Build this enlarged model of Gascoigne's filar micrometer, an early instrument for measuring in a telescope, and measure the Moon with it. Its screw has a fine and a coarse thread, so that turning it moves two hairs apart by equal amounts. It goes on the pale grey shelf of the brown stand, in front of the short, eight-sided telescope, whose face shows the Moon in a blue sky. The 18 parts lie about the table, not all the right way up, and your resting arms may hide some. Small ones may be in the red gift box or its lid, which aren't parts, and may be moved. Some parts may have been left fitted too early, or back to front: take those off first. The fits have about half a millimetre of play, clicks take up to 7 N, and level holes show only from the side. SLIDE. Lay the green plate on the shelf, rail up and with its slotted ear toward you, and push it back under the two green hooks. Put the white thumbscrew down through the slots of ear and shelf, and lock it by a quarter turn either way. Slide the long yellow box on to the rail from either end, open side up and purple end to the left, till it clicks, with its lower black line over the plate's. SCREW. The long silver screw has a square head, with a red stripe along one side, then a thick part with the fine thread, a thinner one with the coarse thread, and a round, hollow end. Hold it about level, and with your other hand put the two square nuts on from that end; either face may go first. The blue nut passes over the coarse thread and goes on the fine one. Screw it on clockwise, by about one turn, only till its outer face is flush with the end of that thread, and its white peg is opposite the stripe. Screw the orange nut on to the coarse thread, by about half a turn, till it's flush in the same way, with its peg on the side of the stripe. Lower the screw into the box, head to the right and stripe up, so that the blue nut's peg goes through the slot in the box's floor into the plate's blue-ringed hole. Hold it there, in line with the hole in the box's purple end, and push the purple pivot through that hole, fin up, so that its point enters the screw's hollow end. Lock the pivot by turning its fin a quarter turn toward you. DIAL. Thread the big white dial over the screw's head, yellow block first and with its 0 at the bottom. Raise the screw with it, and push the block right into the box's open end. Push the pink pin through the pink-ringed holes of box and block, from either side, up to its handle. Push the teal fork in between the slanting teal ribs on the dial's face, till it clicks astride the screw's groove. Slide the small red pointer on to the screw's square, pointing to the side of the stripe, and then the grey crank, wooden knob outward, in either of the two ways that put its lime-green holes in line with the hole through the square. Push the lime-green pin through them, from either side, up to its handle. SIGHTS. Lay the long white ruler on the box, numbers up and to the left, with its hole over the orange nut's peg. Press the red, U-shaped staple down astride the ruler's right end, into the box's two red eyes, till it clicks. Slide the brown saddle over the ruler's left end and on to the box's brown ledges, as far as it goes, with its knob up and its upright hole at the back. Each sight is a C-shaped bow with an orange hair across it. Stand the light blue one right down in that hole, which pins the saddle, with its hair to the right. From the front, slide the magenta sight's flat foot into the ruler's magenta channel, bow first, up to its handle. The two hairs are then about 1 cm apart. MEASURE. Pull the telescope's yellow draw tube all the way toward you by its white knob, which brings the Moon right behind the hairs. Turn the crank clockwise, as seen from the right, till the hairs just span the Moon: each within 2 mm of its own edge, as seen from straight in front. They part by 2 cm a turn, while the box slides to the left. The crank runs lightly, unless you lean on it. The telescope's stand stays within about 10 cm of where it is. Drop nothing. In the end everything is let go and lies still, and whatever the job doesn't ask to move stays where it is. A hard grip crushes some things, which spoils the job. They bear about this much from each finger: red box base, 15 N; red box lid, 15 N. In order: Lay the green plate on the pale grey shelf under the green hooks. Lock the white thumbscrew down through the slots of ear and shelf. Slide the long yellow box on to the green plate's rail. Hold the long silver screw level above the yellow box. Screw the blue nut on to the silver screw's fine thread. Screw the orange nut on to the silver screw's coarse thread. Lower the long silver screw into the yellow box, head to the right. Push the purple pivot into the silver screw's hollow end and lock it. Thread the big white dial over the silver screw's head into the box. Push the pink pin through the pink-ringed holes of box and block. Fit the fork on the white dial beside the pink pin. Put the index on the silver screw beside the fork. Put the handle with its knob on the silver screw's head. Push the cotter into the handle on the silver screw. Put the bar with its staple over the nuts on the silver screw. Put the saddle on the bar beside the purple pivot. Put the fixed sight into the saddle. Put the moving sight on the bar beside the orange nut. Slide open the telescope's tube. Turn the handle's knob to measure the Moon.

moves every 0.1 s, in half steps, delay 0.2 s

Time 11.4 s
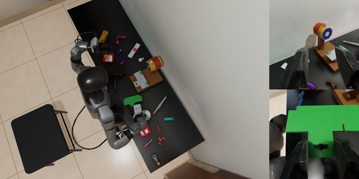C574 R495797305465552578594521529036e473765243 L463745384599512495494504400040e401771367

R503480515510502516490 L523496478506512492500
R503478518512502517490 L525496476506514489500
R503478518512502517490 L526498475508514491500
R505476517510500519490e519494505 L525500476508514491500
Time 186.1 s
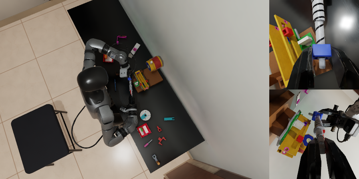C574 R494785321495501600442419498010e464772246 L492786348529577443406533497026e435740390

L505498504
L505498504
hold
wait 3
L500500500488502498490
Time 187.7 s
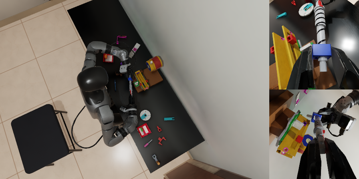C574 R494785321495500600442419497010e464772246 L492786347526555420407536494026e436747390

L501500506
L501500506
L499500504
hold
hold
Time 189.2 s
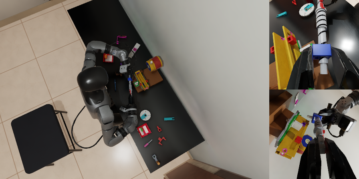C574 R493785322494500600442418496010e464772246 L492785346527556421406533492026e435746390

L501498493
L501498493
L501498493
L499498494
L498498496
hold
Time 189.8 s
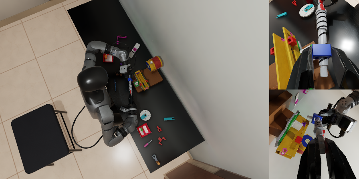C574 R493785322494500600442419496010e464772246 L492785346527555421406533492026e435746390

hold
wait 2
L494498495503500500490
L490496490
L491498485
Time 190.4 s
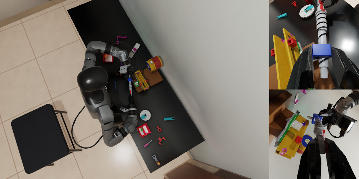C574 R493785322494499600442418496010e464772246 L492784345527555421406534492026e435746390

R503502500 L496500486
R504502498 L497500487
R504502498 L497502487
R504502498 L499502486
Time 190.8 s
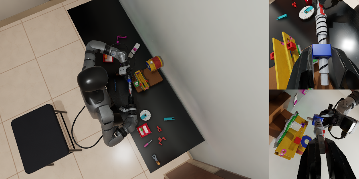C574 R493784322493499600443418495010e464772246 L491784343527556422406534492026e435745390

R504502498 L499502486
L498502490
L497502495
L495502496
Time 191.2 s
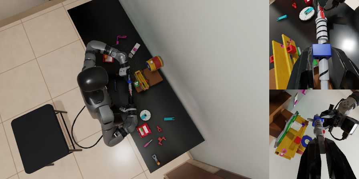C574 R493785322493499600443418496010e464772246 L491784341528556422407535492026e435745390

L497502497
L497502497
hold
hold
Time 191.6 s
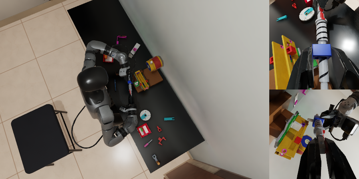C574 R493785321493499600443418496010e464772246 L491784341528556422407535492026e435745390

hold
L495502496
L495504491500500503490
L495504491
L495502491
L495500493
L495500493
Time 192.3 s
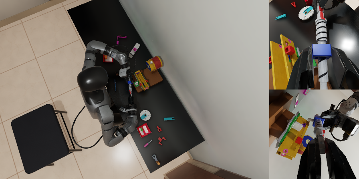C574 R493785321493500600443418496010e464772246 L491785340528557423406533491026e435745390

L494500492
L494500492
L495498493
L495498493
L495498493
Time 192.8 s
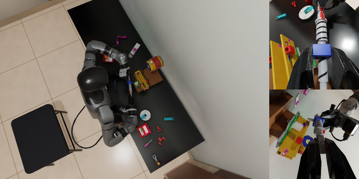C574 R493785321494500600443418497010e464772246 L491785340528557423406534491026e435745390

L497498495
L497498495
L497498495
L497498495
L497498495
L498498496
L498500496
L498498496
L498500496
L498500496
L498500496
hold
L498500493496502502490
L497500487493504502490
L497500485492504504490
L496498486493504502490
R499496502 L496496486494504501490
R499496502 L496496486494504501490
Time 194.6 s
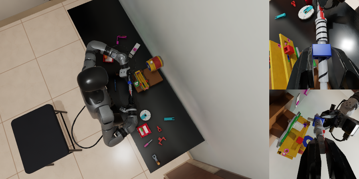C574 R493785321494501600443418497010e464772246 L491785340528557423406533491026e435746390

R499496502 L496496486494504501490
R499496502 L494496488494504501490
R499496502 L494496488494504501490
R499496502 L494496488494504501490
R499496502 L496496486494504501490
R499496502 L496496486494504501490
R499496502 L496496486494504501490
R499496502 L496496486494504501490
R499496502 L496494489494504501490
R499496502 L494494488494504501490
R499496502 L497494485493504499490
R499496502 L497494482493506499490
R499496502 L495494481491506498490
R497496503 L495494478491508498490
R497496503 L495492478490508497490
R497496503 L495492478493508496490
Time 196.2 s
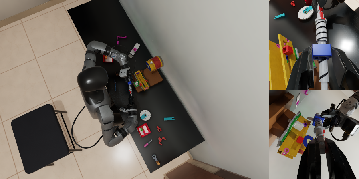C574 R493786321494501600443418497010e464772246 L491786340527557422406532490026e436746390

R497494503 L495490478493508496490
R497494503 L495490475493508496490
R497498503 L498492480494504498490
L504502495
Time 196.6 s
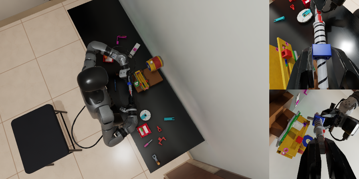C574 R493784321493499600442419495010e464772246 L490784336524552418406533494026e436747390

L504500493
L503500490
L502498491
L502496491
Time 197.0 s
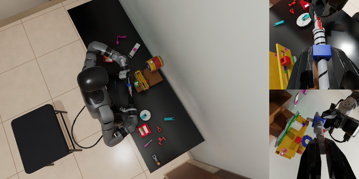C574 R493785321493500600442419496010e464772246 L491785336525553419406532492026e437747390

L501496493
L501496493
L501496493
L501496493
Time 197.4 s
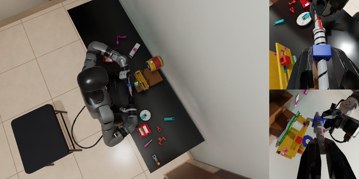C574 R493785321494500600442418497010e464772246 L491785335525554419406532492026e437747390

L501496493
L501496493
L501496493
L501496493
L501496493
L501496493
L501496493
L501496493
R497498500498498540491 L499492492500500497490
R497498500497498580491 L498490493501496496490
R497498500496498610491 L496488492
R496498499495498617491 L496488492501498496490
R497496497495498617491 L499486492502502494490
R497494497495498617491e532478490 L500486490504504493490
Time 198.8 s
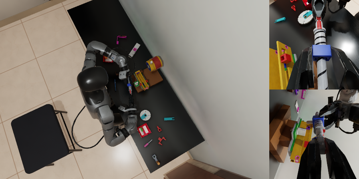C574 R493785322494500600483401499010e467771246 L491785336528555421406532489026e436746390

R498494499495498620491 L505486491506506492490
R500496500495500620491 L505486491506506492490
R502496501497502621491 L506488492505506494490
R501498498495502620491 L506488492504508493490
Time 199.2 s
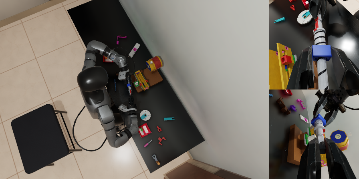C574 R493785321493501600549413504010e472768244 L490784335528557423406534491026e436745390

R503496500495502620491 L509488492502510491490
R502496501495502620491 L511488493502510491490
R502496501495502620491 L512488494499510492490
R502496501495500617491e505482491 L511490493499510492490
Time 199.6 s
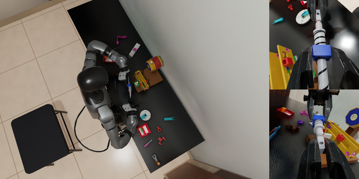C574 R492785321493501600594466507010e477763243 L491784335526559424406535496026e437745390

R502496501495502617491e502482491 L512490494495510491490
R502494501495502617491 L511490493495510491490
R503492503495500614491 L511490493493508489490
R503494503495500614491 L509492495492506491490
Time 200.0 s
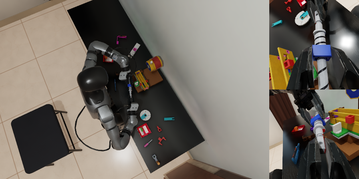C574 R492785321493500600590544506010e479759241 L492784334522559422407536501026e439746389

R503496503496502574491 L508492494494506492490
R503496500498502534491 L508490494495504493490
R504496501 L507490495498502493490
R504496501e494504498 L507490495498500493490
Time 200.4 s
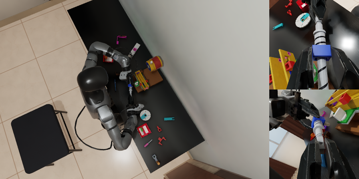C574 R492785321494501600559581503010e481756241 L492784334521557420407538503026e440747389

R504496501 L507490495498500493490
R506496502 L507490495497500495490
R506496502501500493491 L507490495
R506496502501500493491 L507490495
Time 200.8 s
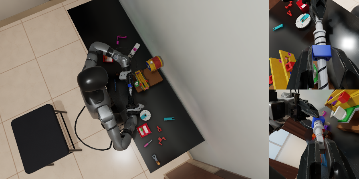C574 R492785321494500600556583503010e481756241 L492784334521556420408538503026e440747389

R506496502502502494491 L507490495
R506496502502502494491 L507490495
R506496502501502493491 L507490495
R506496502501500493491 L507490495
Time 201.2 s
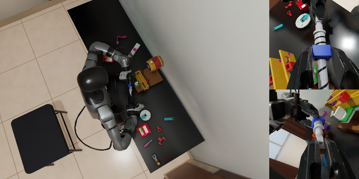C574 R492785321494500600555583503010e481756241 L492784334521557420408538503026e440747389

R506496502501500493491 L507490495
R506496502501502493519 L505492497
R506496502501502493519 L503494500498500499490
R504496501501502493514 L503496500
R507500498502502453500 L510504519503490503490
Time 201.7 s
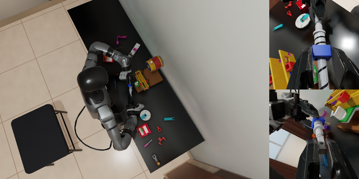C574 R492785321494500600555583504019e481757241 L491784333519555419408539505026e440748389

R505500497504502416500 L512506523502486501490
R503502497505502419500 L512506523502486501490
R503502497503502407500 L512502523500486500490
R503502497506502391500 L515500523498486499490
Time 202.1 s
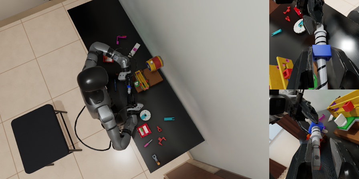C574 R493784322494499600576565505027e479759241 L490784332517554418408538506026e440748389

R500500497508502373500e464538507 L514502524498484499490
R498502496507502369500e463540511 L515500523498484499490
R501504496505504367500 L515498520498486499490
R502508494503502366500 L513496516500490500490
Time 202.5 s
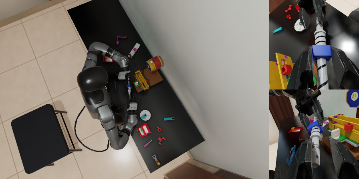C574 R493784322494497600600506506027e475763242 L490784334520553418407538502026e439748389

R501512493504502369500 L511496514501492498490
R501514493502504370500 L508496512501494498490
R502512491502506370500e460546540 L510496510
R505514491502506370500e458550548 L506498508
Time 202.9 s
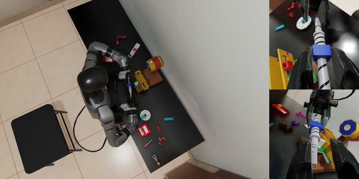C574 R492783323493496600574433503027e470771246 L491784335523552418407538498026e438748389

R506516489501506369500 L505498507
R507518488498506369500
R510516488500508371500
R513514490501510369500e495456437 L496504499
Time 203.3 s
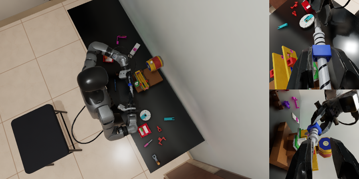C574 R491783323491494599505400495027e464778253 L492783336526552419408539496026e438748389

R511506496501506410500e507454434 L494504498
R502490504507500454500 L494504498
R488490511509498495500 L512502504500494497490
R492498501 L509502505501494498490
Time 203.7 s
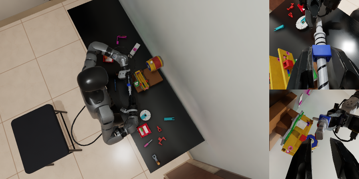C574 R494785321495502600443418499027e462774248 L490784335522553418407538500026e438748389

R493500499 L506502505
R493500499 L505502504
R494502501
R496500499
